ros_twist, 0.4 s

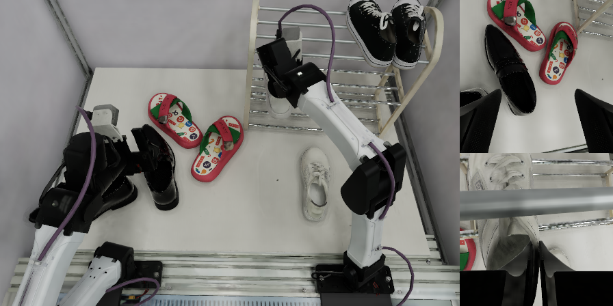R 463 -135 271, 78 -27 -57, -16 -96 23, 5. L 237 249 284, 88 -19 -44, -7 -96 27, 87. Camera -170 26 975, 50 1 -86, 2 -100 0

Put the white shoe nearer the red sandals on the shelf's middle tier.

right_twist: {linear: {x: 0.001, y: -0.001, z: -0.002}, angular: {x: 0.02, y: 0.00, z: 0.00}}
right_gripper: {position: 0.000}
left_twist: {linear: {x: 0.000, y: 0.000, z: 0.000}, angular: {x: 0.00, y: 0.00, z: 0.00}}
left_gripper: {position: 0.087}
